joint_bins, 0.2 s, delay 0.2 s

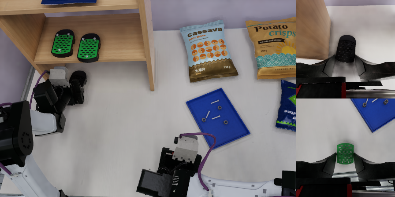R joints 77 96 54 -39 44 85, 160 -33 56, 70 -5 -71, -17 -98 -10, 60. L joints 12 116 42 49 13 6, 461 369 20, 92 -3 -40, -3 -100 1, 67. Camera -14 -12 852, 46 9 -88, 4 -100 -8

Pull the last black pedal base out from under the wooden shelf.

128 128 128 128 128 128 55 132 110 106 131 132 130 78
